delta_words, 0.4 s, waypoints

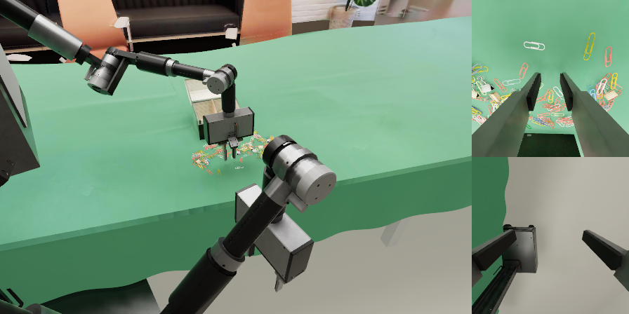R 59 555 339, -1 100 1, 56 2 -83, 82. L -18 648 812, 1 100 0, -93 1 -36, 23. Camera 680, 0 63 78, 100 -1 0

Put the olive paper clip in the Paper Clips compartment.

R tipaway 0 L left 35 up 1 near 51 cw 3 close 1
